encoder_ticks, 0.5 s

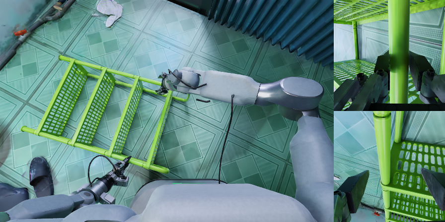R joints 7 77 -71 77 -126 40 4, 537 149 235, 32 44 -84, -94 23 -24, 69. L joints 103 -2 21 -110 29 10 -37, 155 293 175, 58 -45 -68, -68 20 -71, 22. Camera 159 103 1103, 26 0 -97, -1 -100 0
2133,2920,1241,2927,614,2502,2091,69,3224,2027,2284,795,2373,2160,1625,22

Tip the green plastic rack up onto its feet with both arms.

2152,2952,1207,2897,688,2498,2026,70,3224,2027,2284,795,2373,2160,1625,0
